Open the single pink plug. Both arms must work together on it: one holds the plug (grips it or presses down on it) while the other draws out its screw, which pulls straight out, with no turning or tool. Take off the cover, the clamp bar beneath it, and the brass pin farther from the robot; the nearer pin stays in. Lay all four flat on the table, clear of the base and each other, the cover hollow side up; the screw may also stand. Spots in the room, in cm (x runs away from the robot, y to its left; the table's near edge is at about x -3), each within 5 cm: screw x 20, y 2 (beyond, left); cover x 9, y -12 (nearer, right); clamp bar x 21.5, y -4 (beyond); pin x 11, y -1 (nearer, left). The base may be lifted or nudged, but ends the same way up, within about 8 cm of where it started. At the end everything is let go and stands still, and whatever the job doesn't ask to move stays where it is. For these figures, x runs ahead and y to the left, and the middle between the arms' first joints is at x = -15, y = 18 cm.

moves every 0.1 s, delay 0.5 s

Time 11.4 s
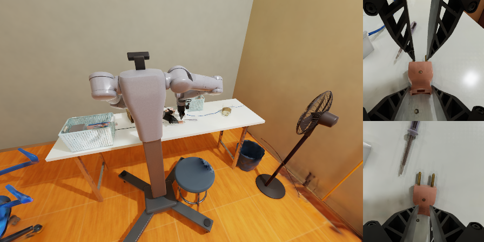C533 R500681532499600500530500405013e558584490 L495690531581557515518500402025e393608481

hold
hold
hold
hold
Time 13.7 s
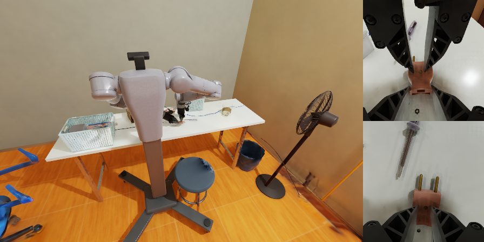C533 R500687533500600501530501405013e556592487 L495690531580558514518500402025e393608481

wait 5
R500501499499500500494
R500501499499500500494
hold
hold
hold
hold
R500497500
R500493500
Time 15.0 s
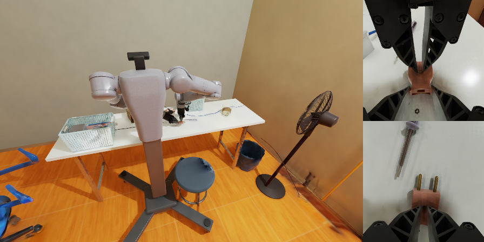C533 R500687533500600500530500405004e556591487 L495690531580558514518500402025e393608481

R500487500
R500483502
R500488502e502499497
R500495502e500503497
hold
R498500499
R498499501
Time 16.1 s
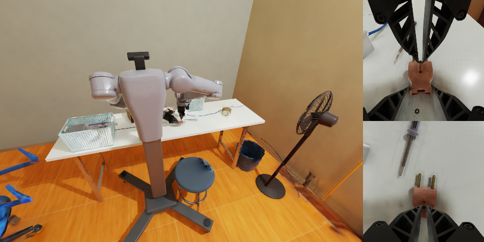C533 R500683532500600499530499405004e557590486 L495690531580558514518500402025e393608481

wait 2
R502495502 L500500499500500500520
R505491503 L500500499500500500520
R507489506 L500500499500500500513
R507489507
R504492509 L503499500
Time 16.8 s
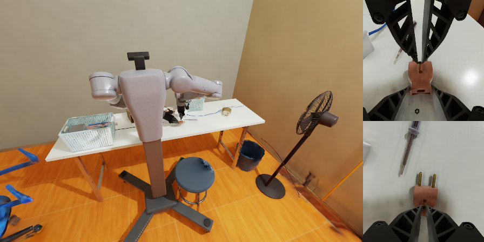C533 R500682533500600500530500405004e557590486 L495690531580558515518500402028e393608481

R502496510e497506500 L506498501500499500500
R501498511e496509500 L511496502
R500500509 L513495501500498499500
R500500509 L512496501
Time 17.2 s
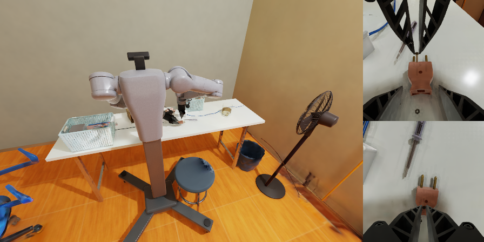C533 R501679534499600500530500405004e558589486 L495690531580558515518500402044e394608481

R500499511 L510497500499498500500
R500499510 L507497500
R500500510 L504498499
R500500510 L502499499500501499482
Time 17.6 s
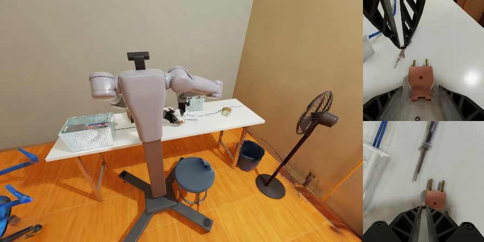C533 R502677538500600500530500405004e557590487 L498689532580558517520501402044e395608482

R500499510 L501499499500500499482
R500499510 L501500500500500500490
R500500510 L501500499500500500494
R500500508 L501500500500500500494
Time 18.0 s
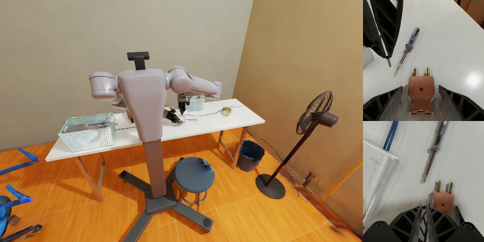C533 R502677543499600500530500405004e555592488 L500688532580558517521500402044e396608482

R501500506 L500500500500500500494
R501501503 L500498500500500500504
L500495500
L500494501
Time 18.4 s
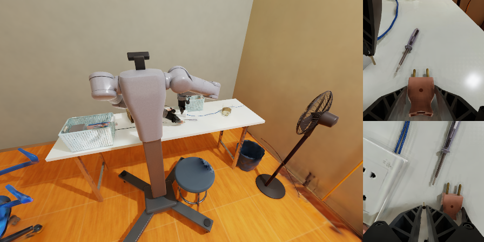C533 R501676547499600500530500405004e553593490 L501688532580558517521500402033e396608482

L499494501
L499494501
L499496501
Re501495503 L500496502
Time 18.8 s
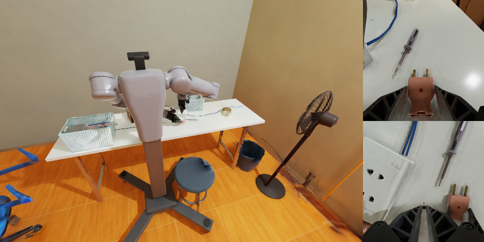C533 R501676548499600500530500405004e553594491 L501687532580558517521500402033e396608482

Re501495503 L499495501
R502499502 L499495501
L499498501
hold
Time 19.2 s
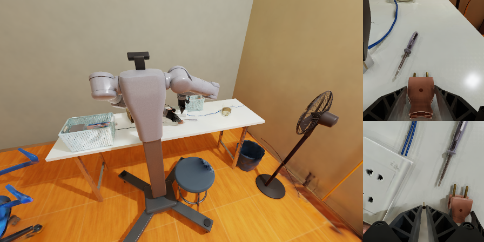C533 R501676548499600500530500405004e552594491 L501685532580557517521500402033e395607482

hold
hold
hold
hold
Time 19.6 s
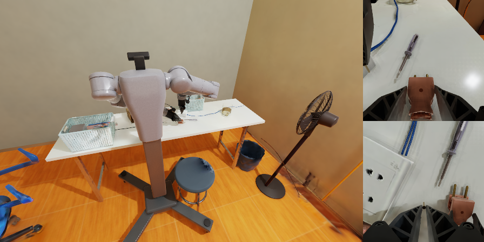C533 R501676548499600500530500405004e553593492 L501684532580558517521500402033e394607482

R496500500500496500500 L502496496496499498500
R492501500500492500500 L504493491491497497500
R488502499500487500500 L506490485487496496500
R485503499500485500500 L507488482484496494500
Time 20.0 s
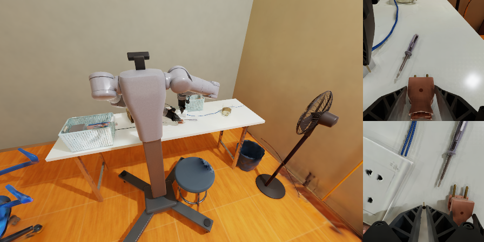C533 R501676548500600500530500405004e553593492 L501684532580558517521500402033e394607482

R484502499500484500500 L507487481483496494500
R483502500500484500500 L507487481483495494500
R483502500500484500500e493498511 L508486480484495494500
R483503500500483500500e493496512 L508487480484495494500
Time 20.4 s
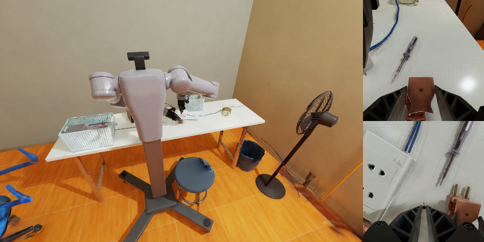C533 R499676548500600500540500408004e552593493 L502682529581556514525488404033e393607482

R485501502500483500500 L507488483483495494500
R484501502500484500500 L506490485483495494500
R484502500500485500500 L504492490483495494500
R483502499500485501500 L503495493483495494500
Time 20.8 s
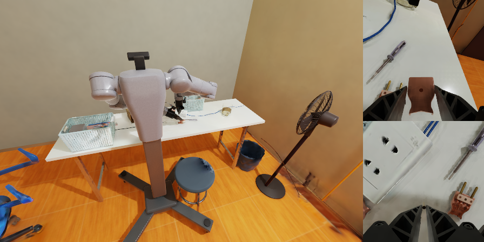C533 R492678547500600499563499422004e548595496 L505675521586551506530460413033e390610479

R484502498500487501500e493497510 L502498498484495494500
R484502498500489500500e493496511 L501499499484495494500
R485501498501492500500 L501498499483495495500
R484501498501494500500 L502498499483495495500
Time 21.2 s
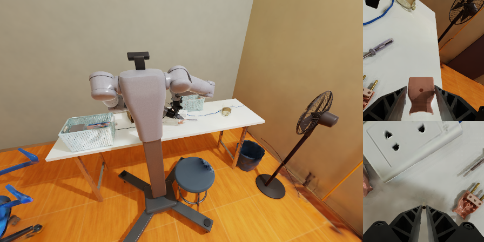C533 R487679548500600500577500436004e546594499 L508671516590545501531440426033e390613476

R484502495500494500500 L502498499483494494500
R483502495500494500500 L502499499483494494500
R484502495500494500500e492497509 L502499499483495494500
R483502495500494500500e492496510 L502498499483495494500
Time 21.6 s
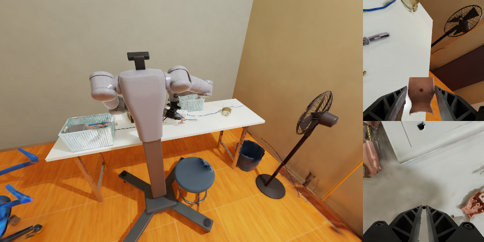C533 R481680547500600500586500449004e543595502 L508670515593536498530420448033e391616473

R484500497500495500500 L502498499484495494500
R484501497500495500500 L502499499484495495500
R485502496500494500500 L502499499483495495500
R484502495500494500500 L502498499483495494500
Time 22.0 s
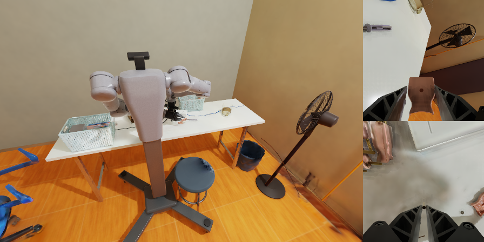C533 R476681545500600500589500455004e540596504 L508669515596528497526408469033e393619470

R484502495500494500500e491496509 L501499499483494494500
R485502495500494500500e490495510 L501499499483494495500
R488503499501496500500 L501499498483495495500
R489505499500497500500 L501499499483495494500
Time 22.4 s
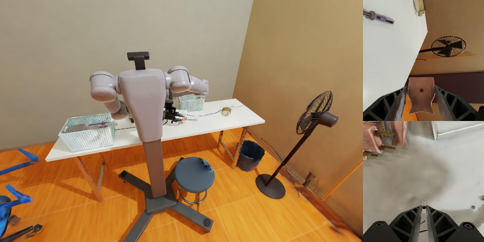C533 R470681543500600500593500462004e536595507 L509668515598518499518402497033e395622467

R493507498 L502500499485495494500
R496507499 L502500498487496496500e501502497
R498507499e498496504 L501499498489497497500e499500500
R499505498e499495504 L500501498495499499500
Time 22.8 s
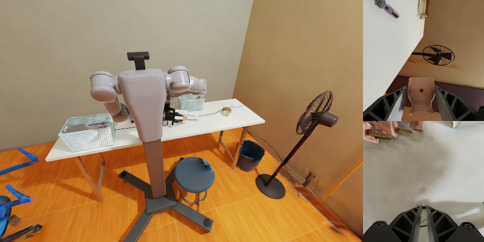C533 R465682542500600500595500468004e534595509 L509667515599511503510402519033e397624463

R499503500 L501501499494498498500
R498504501 L501500499491497497500
R499505500 L501500498489497497500
R499505499 L501499499489497496500
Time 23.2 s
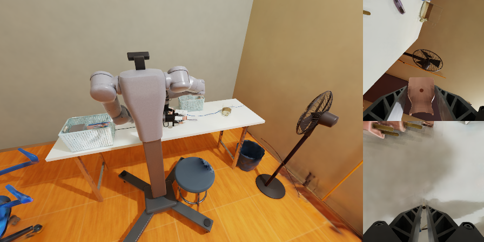C533 R464685541500600499595500469004e531596510 L510666514600504507501408539033e398626461

R499505498 L501499499489497496500
R499503498 L501501499494498498500e498500501
R499502498e500497502 Le497498503
R499501499500499500515
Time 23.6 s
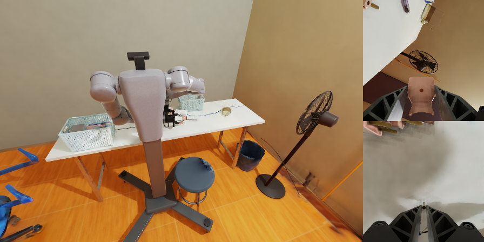C533 R463687542500600500595500469004e531595511 L510666514599502511497413549033e398626460

R499500500500499500515
R499500500500499501509
hold
hold
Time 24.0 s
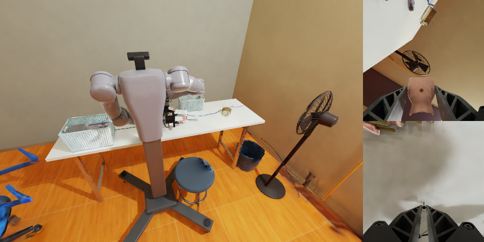C533 R463688541500600499595500469004e530596511 L510665514599499513492418557033e398627458

hold
hold
hold
hold
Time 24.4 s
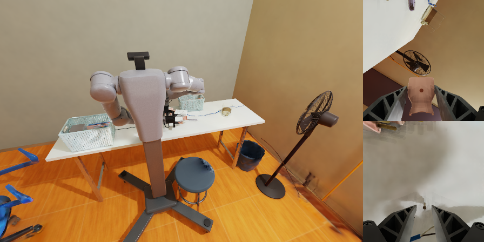C533 R463688541500600500595500470018e531595511 L510666514599499513492418557033e398627459

hold
R502492499
R504484499501501501500
R517477500502504504529
R529475498503506507529
R538481498504507507517
R540487496503507507500
R540489495503507507500
R528494497502504504500
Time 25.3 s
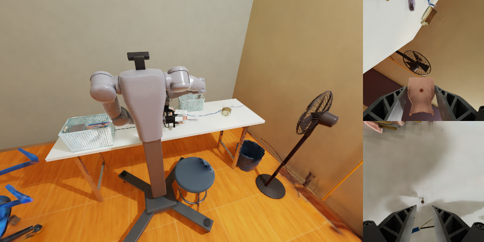C533 R465683540496600500595503469030e536592509 L510666514599499513492418557033e398627459

R528494496501504504500
R530490496502505507500
R540489496503507507500
R528494497502505504500
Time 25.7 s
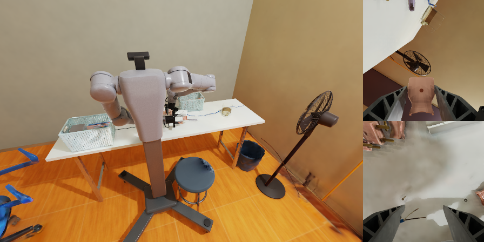C533 R478676539484599506591517461046e551583500 L510666514599499513492418557033e398627459

R528494496501505503500
R530491494502505507500
R540490495503507507500
R530495496501505503500
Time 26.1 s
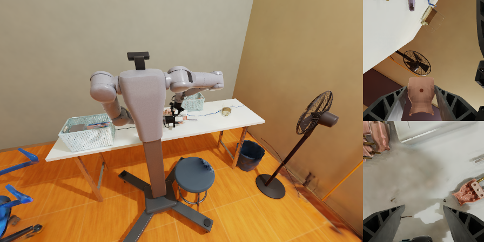C533 R490672538475596511585527456046e561573489 L510666514599499513492418557033e398627459

R528494495501505504500
R530490494503506508500
R539491493502507506500
R535491489503509508500
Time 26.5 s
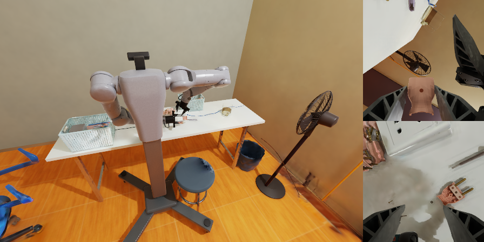C533 R499669537467593516580537452046e565565480 L510666514599499513492418557033e398627459

R528490486505510511500
R521492479504511512500
R513493478504511513500
R508493477504510513500
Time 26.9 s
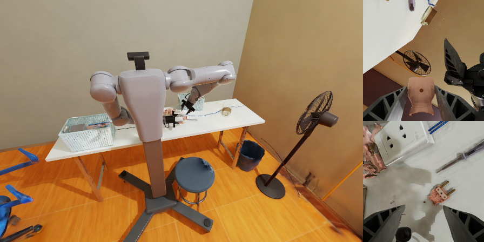C533 R510665535459589520572545448046e567556472 L510666514599499513492418557033e398627459

R508493477504510513500e499493484
R506497477504510513500e500499489
R504500479504510513500
R504503487502506507500
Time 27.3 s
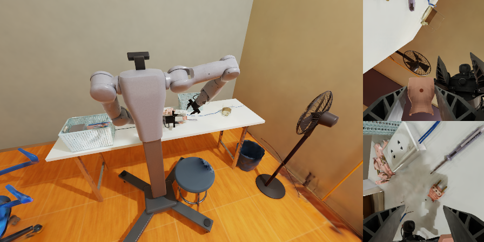C533 R516660529446577534553563443046e568549464 L510666514599499513492418557033e398627459

R503508489501505505500
R501508490502505507500
R501510487501504507500
R501509490502503505500
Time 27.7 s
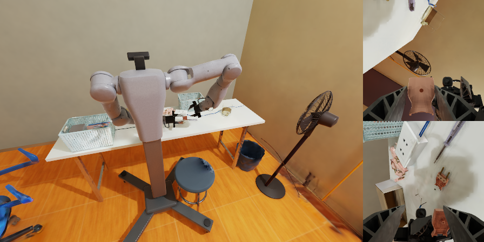C533 R518658520437562548529575441046e568547460 L510666514599499513492418557033e398627459

R500506493
R499505494500501502500
R500504496501502503500
R501506495500502502500
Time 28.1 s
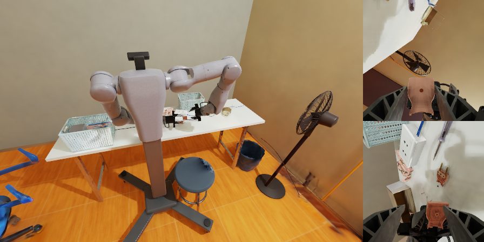C533 R519660516435554554517580442046e568550462 L510666514599499513492418557033e398627459

R501506495500502502500
R501505495501502503500
R500505495501502503500
R500504497
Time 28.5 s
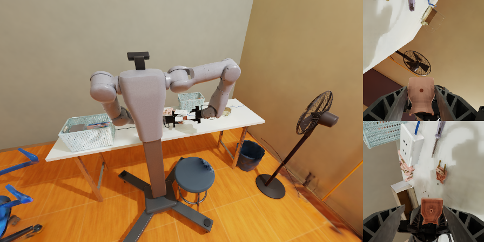C533 R518661514435550557513581443046e568553465 L510666514599499513492418557033e398627459

R500503499
R501502500
hold
hold
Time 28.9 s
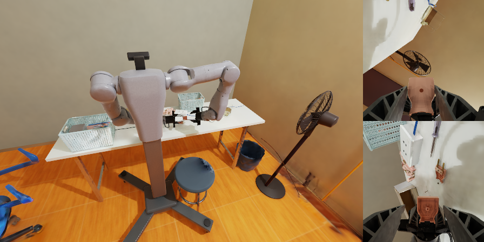C533 R519662512434547559508582444046e568555467 L510666514599499513492418557033e398627459

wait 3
R497502502
R493504504
R490505506
R489505506
R489504506
R490503505
